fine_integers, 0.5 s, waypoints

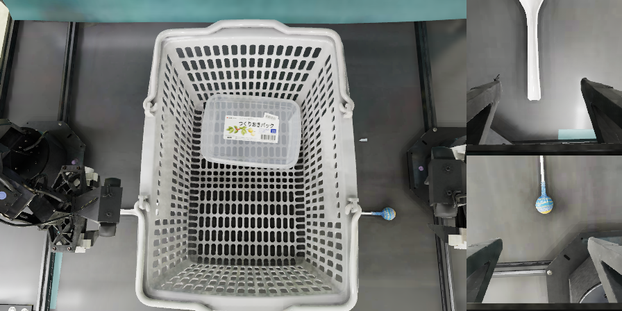R -91 -322 196, 0 25 -97, 100 -8 -2, 65. L -115 291 90, -1 -13 -99, -100 -2 2, 65. Camera -161 -7 795, 24 4 -97, 3 -100 -3
-9124,-32172,19639,-21592,-19970,-2583,6544,-11483,29086,9007,21669,-21253,1234,6529

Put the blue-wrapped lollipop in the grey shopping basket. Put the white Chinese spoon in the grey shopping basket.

-9430,-31712,12013,-21667,-21200,-1781,6600,-11120,29173,7551,21912,-21480,1191,6563
